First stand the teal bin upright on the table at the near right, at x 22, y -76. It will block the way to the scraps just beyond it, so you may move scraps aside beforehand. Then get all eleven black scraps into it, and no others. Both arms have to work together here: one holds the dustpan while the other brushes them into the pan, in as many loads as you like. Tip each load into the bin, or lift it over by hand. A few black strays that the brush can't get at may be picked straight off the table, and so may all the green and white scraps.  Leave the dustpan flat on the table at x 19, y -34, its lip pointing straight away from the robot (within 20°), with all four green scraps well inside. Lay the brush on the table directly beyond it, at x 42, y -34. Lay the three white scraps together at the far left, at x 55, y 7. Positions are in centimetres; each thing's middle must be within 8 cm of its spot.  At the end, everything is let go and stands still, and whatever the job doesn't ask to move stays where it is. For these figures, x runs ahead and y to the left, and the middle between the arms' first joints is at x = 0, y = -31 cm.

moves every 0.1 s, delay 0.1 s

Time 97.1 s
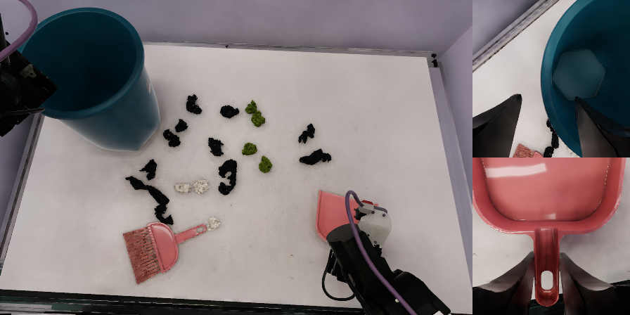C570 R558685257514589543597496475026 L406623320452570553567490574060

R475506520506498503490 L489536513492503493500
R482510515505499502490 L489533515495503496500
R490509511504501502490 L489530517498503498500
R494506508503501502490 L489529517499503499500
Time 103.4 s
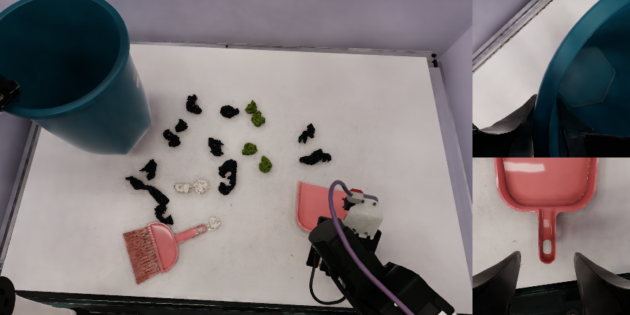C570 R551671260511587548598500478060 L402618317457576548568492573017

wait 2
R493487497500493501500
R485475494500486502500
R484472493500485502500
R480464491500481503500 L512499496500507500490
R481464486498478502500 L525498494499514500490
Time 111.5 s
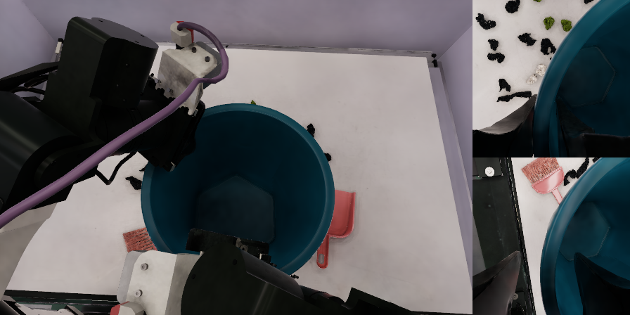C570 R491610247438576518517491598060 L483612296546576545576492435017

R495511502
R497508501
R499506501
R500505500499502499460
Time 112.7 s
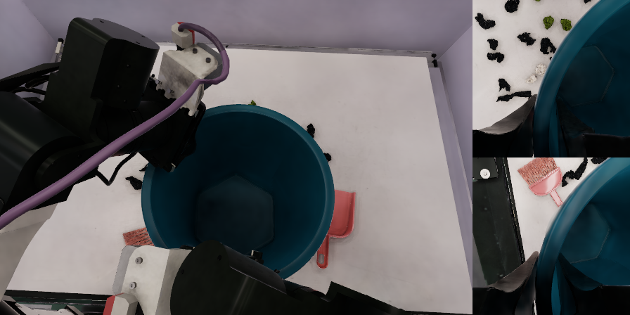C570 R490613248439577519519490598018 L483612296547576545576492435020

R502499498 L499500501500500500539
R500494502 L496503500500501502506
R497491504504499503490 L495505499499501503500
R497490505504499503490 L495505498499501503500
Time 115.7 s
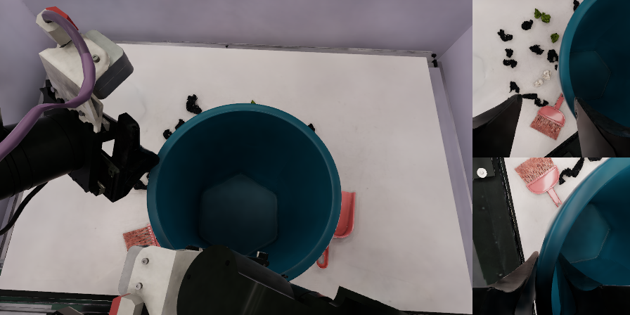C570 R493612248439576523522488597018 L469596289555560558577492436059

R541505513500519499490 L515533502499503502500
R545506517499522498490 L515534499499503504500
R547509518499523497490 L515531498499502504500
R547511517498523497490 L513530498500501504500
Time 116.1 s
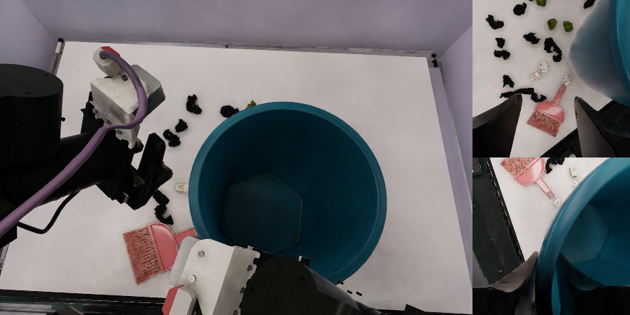C570 R505610251442573535538487591018 L472611287551568552575492435059

R548514515497523495490 L512531498499500504500
R550516515496523495490 L512534498498500504500
R550516515496523494490 L513534498498500504500
R551517514495522494490 L513535498498499503500
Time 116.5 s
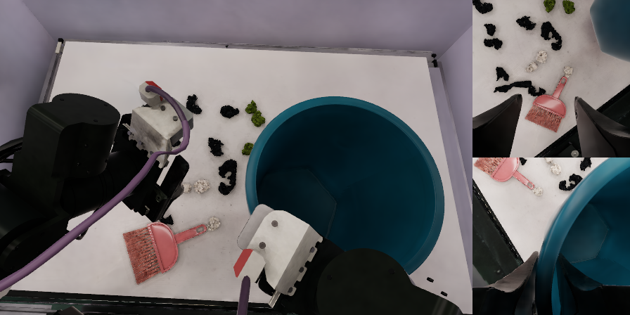C570 R518609256449572547557487581018 L474624284546576546574495433059

R551518512495522494490 L513535497497499503500
R551518512494522494490 L513535497497499503500
R551519511494522494490 L514534497497499503500
R550519511494521494490 L515537498497499504500
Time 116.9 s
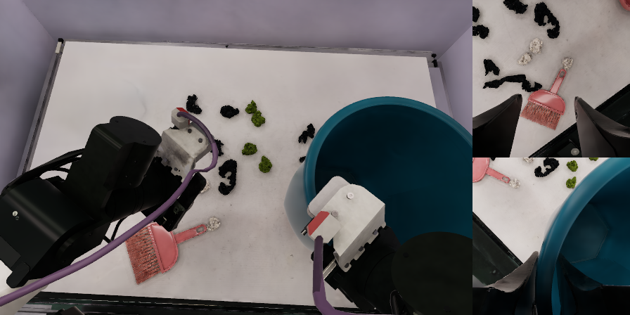C570 R533608260459571557573488567018 L476637281541581541574497432059

R549520510493521493490 L515540498496499504500
R548519510493520494490 L515544498495498505500
R548519510493520494490 L515547498494498506500
R547519510493520495490 L515548498493498506500
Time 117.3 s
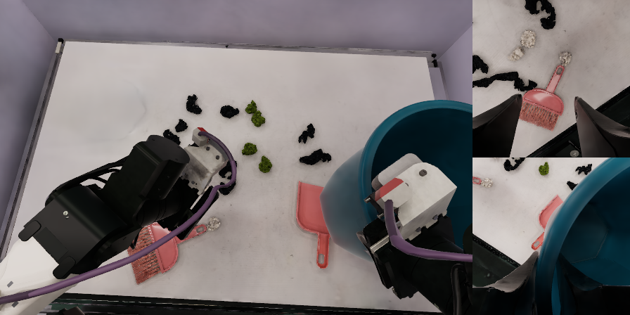C570 R548608265473571565587488549018 L479649278536586536573498432059

R546520508492518495490 L515547497494498506500
R545519508492517495490 L514548497494498505500
R543519508491516496490 L514548496494499506500
R541520508491515497490 L514548495494499506500
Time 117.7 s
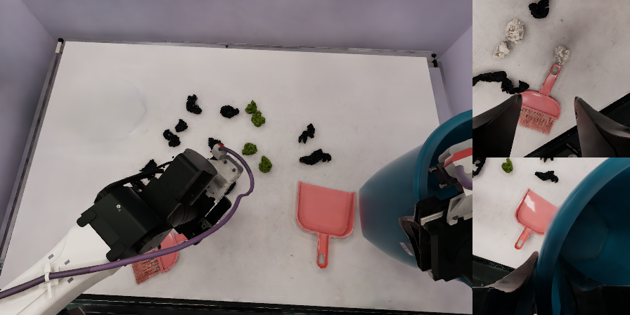C570 R564608268491571570596487526018 L481663276529591529573499431059

R539520508491514498490 L514548495494499506500
R538519509491514499490 L513548494493498506500
R534522510491512500490 L510534496495498504500
R531526511491511500490 L507520499498498502500
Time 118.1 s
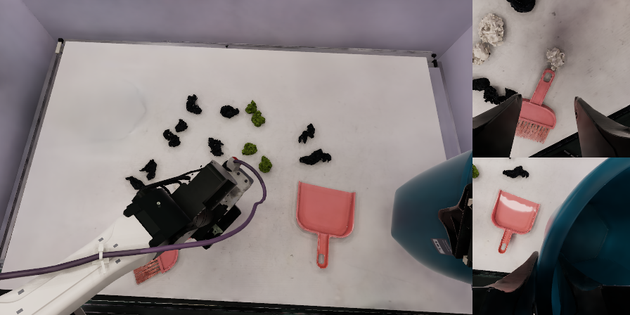C570 R578608270506571570599486506018 L484676274522595522572500430059

R522534512492507501490 L504509499
R516541512493504501490 L504505499
R507548511494501502490 L503505498
R501546508497499502490 L502505497
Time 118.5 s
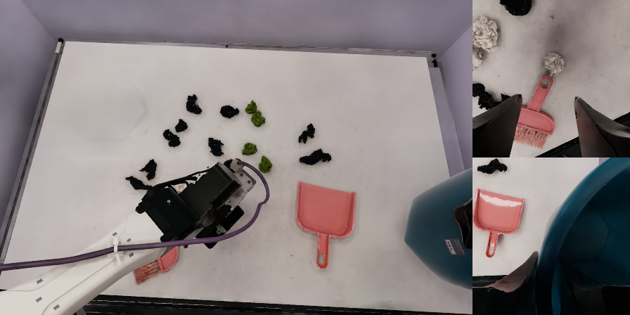C570 R585618271512576564599486497018 L485677275522595523572500431059

R498533506 L501504498
R498529506 L500504498
R498526508 L500502500
R499529507 L500502500
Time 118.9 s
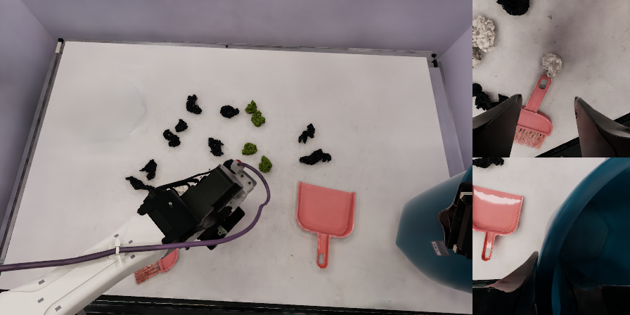C570 R585625272512575565599487497018 L485678274521595523573500432059

R498529505497498501490
R498526504497498501490
R498523504498498501490
R498520503498498501490
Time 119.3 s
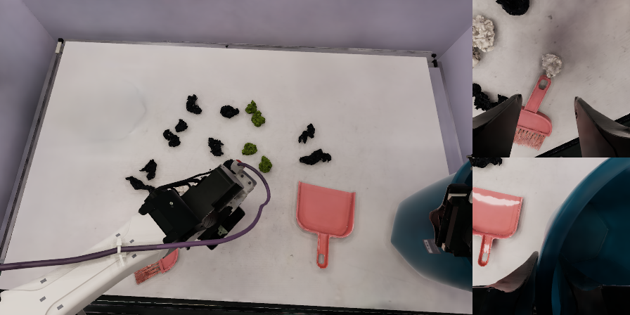C570 R585631272512575565599487497018 L485679274521595523573500432059

R498520502497498501490
R498520502497498501490
R498522502496498501490
R498521501496498501490
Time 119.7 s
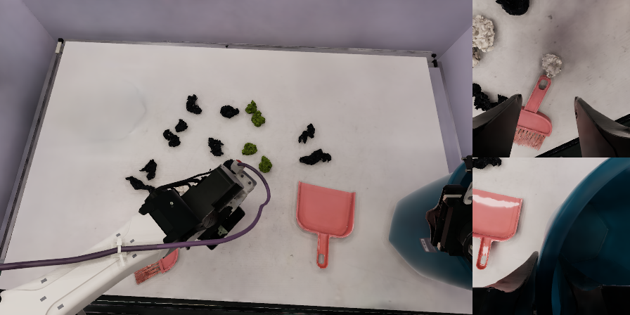C570 R585633273512574566599486497018 L485679274521595523573500432059

R498518500496498501490
R498515500497498501490
R498513500497498501540
R498513500497498501540
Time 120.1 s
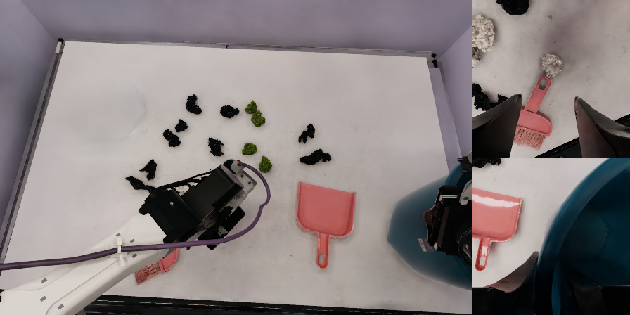C570 R585634273512574566599486497021 L485679274521595523573500432059

R498515500496498502540
R497520496492499503521
R496520493491500504517
R495515494493500503510
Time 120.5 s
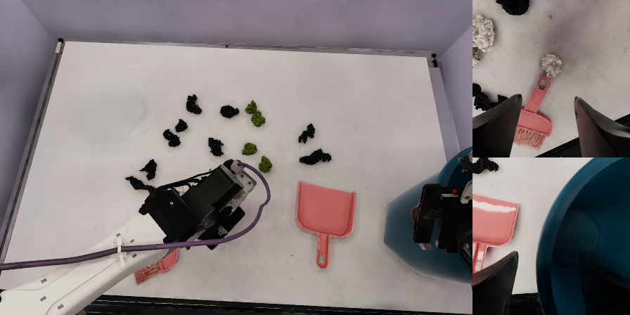C570 R586634274513572568599484498074 L485679274521595523573500432059

R496511494494500503500
R496508494495500502500
R497505495497500502500
R498502497
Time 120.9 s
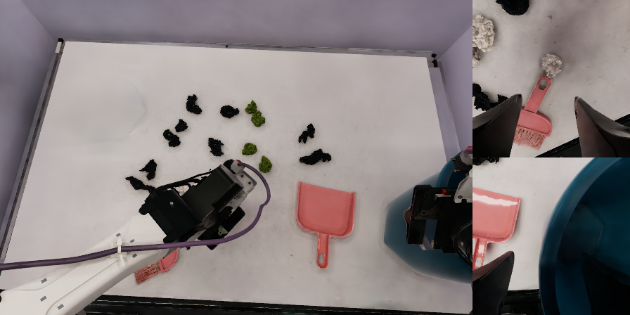C570 R586637273511576564599486499075 L485679274521595523573500432059

R499500498
hold
hold
hold
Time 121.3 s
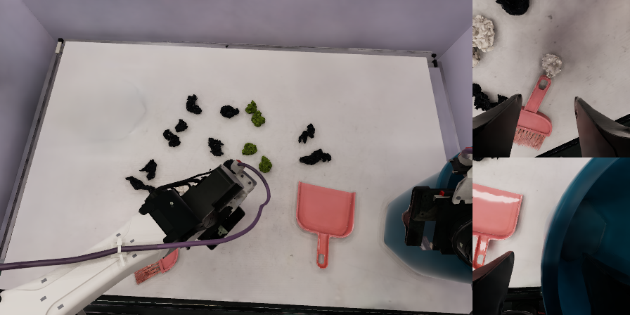C570 R585637273511576564599487499075 L485679274521595523573500432059

hold
R499488491501500501500 L504511503
R498478481501500503500 L507522506
R497467473504500503500 L509529508
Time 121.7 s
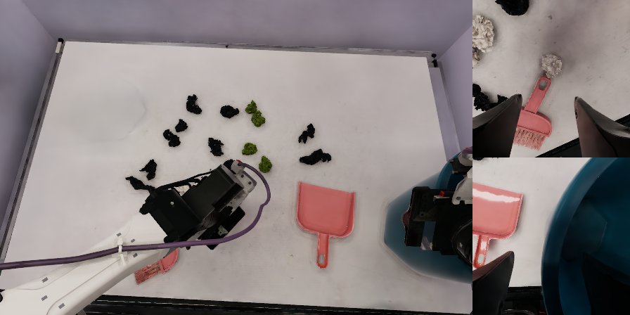C570 R585637271510578562599488500075 L486680275521595522573500432059

R498456471509500503500 L509531508
R495456472512499504500 L509524508
R492459475512498504500 L509518509502500497500
R484466484507498506495 L508514508502500497500
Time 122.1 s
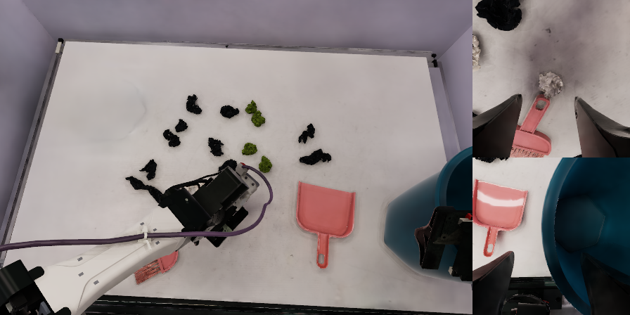C570 R584625263508571570600491497075 L487690276519596521573500432059

R477470492503498507495 L507513506502500498500
R470477504496501509492 L505509504501500498495
R466485512491504510492 L503505503501500498495
R469495520487510509492 L502502502501500499492
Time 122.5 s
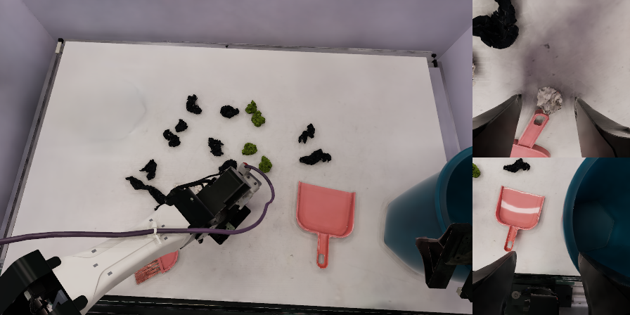C570 R574617262498570571600500503066 L489693277520595522573500432055

R474501524486516507495 L501501501501500499492
R478505526489519505500 L500501500500500499492
R481506529491521504500 L500501500500500499492
R485507530494522504500 L500501500500500499492
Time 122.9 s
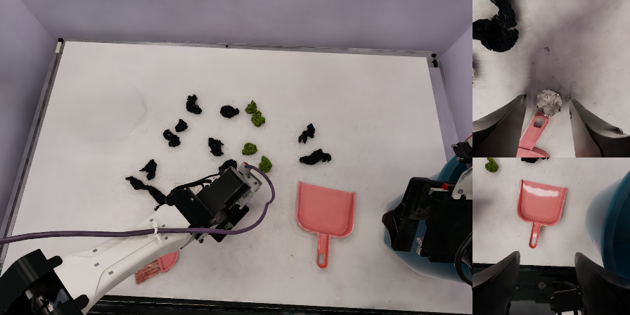C570 R564621271498582557599508492061 L489693277521595522573500432045

R487509533495523504500 L500500500500500500492
R488513534496523504500 L500500500500500500492
R488515536496522504500 L499500500500499500492
R488515537498521504500 L499500500500499500492
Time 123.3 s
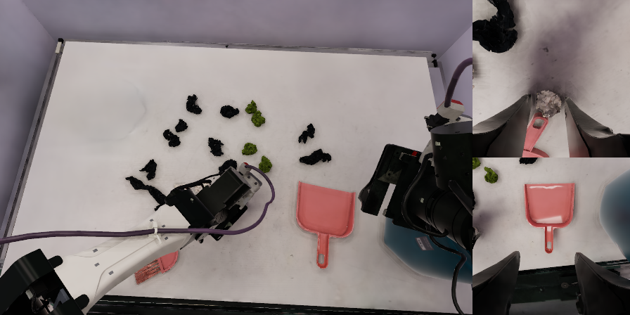C570 R559628279505588547595510471061 L489693277521595522573500432033

R489515540499521504500 L499500500500499500492
R489517540499521504500 L499500500500500500492
R490518540499521504500 L498500500500500501492
R491521540499521503500 L498500500500500501492
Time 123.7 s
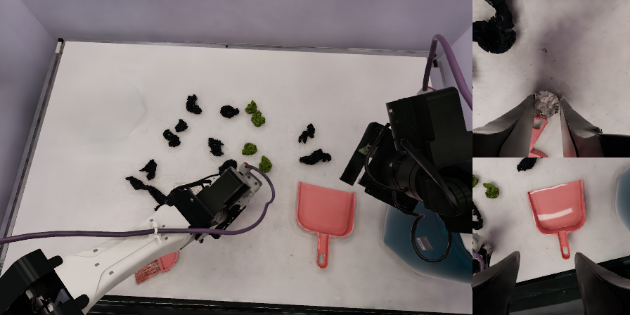C570 R556637289509592538587511453061 L489693277522595522573499432023

R493522539499521503500 L498500500500499501492
R496524538499521503500 L498487500500499501492
R497525537499521503500 L497475500500500501492
R498526536498521503500 L498463500500500501492
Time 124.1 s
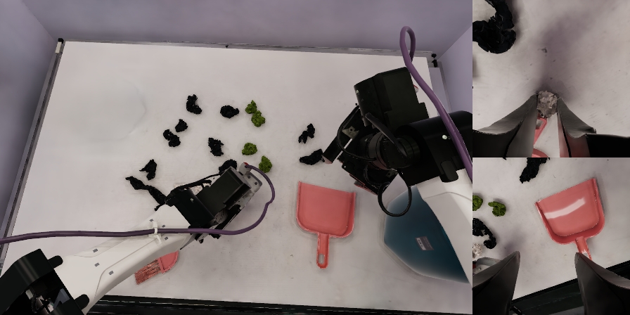C570 R553647297511595529577510437061 L489693277521596521573500432018

R500527536498521503500 L500451501501500499495
R500529535497521503500 L504455504503500497495
R500531532497521503500 L503465503503500497506
R500532529496521503500 L501479501
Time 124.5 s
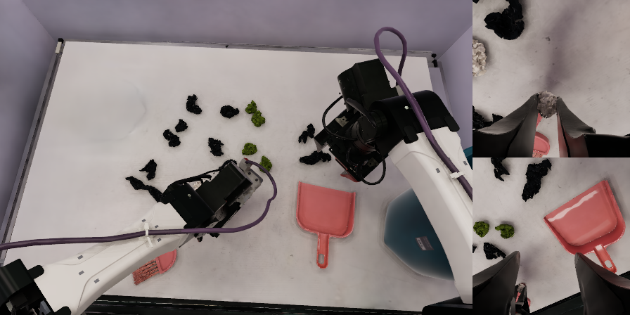C570 R552658306514597520563507423061 L489684277520595522573500432018

R500532528496521503500 L501486500
R501530525496520503500 L503486502
R502527522497518503500 L504486503
R503522518497515502500 L505486504502500497500
